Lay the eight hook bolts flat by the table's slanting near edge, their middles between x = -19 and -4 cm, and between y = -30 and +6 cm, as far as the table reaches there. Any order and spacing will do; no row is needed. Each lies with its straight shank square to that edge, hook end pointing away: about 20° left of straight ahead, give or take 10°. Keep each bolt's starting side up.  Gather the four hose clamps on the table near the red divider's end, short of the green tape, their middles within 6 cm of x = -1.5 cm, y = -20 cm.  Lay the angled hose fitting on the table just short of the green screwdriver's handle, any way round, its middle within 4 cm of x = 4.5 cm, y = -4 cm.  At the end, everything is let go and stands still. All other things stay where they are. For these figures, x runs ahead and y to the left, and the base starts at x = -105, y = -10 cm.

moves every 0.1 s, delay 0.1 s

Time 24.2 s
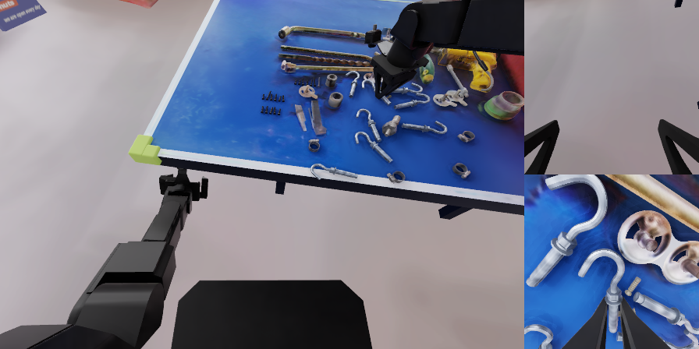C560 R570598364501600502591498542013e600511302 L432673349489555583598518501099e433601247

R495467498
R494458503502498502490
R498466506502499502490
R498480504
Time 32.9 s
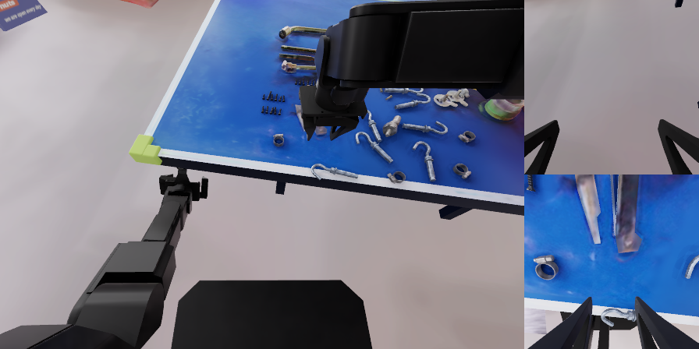C560 R524589324500600501600500502043e587520308 L432673349489555583598518501099e433601247

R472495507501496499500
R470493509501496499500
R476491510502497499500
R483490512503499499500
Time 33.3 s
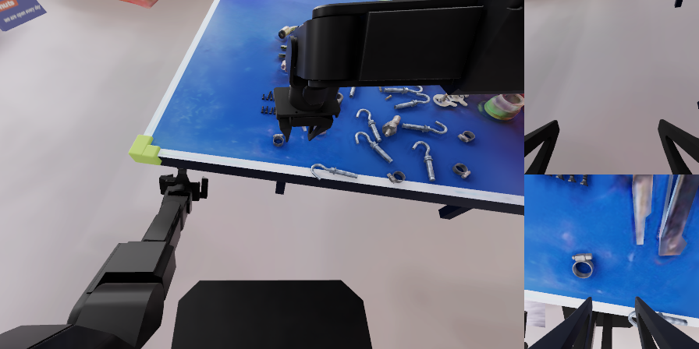C560 R511588325499600499600501508043e577520312 L432673349489555583598518501099e433601247

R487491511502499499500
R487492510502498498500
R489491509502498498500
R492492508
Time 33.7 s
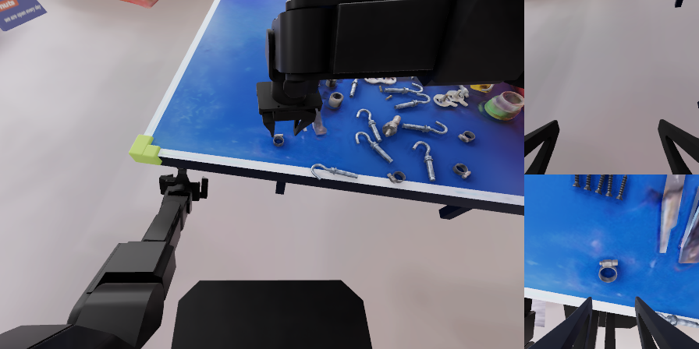C560 R506588326500600499599500510043e572519313 L432673349489555583598518501099e433601247

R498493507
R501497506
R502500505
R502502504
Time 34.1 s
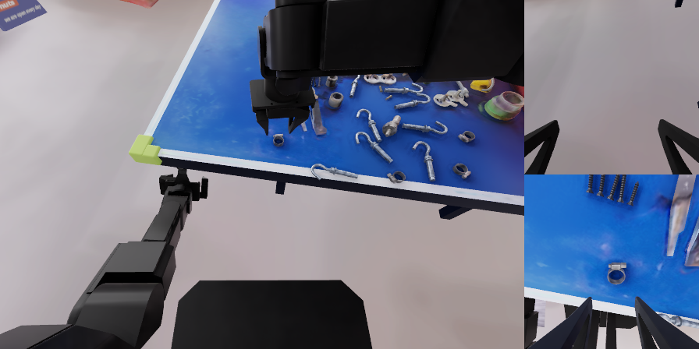C560 R505588327500600499599500510043e570518313 L432673349489555583598518501099e433601247

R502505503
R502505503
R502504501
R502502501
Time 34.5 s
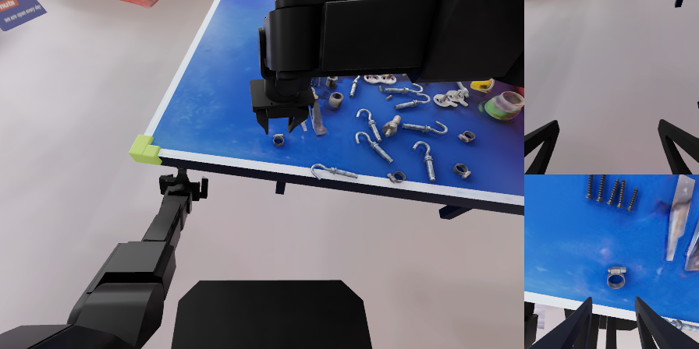C560 R505588328500600500600500510043e570518313 L432673349489555583598518501099e433601247

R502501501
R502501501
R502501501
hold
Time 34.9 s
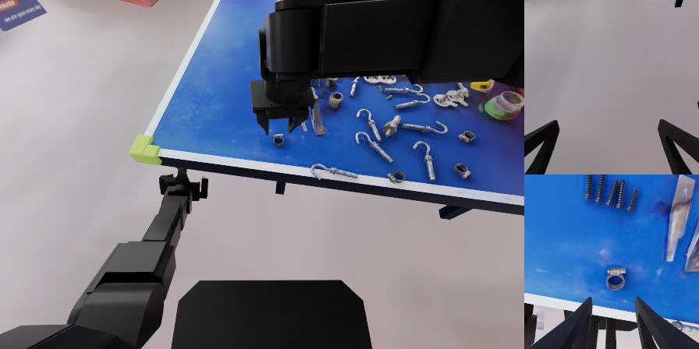C560 R505589328500600500599500510043e570519313 L432673349489555583598518501099e433601247

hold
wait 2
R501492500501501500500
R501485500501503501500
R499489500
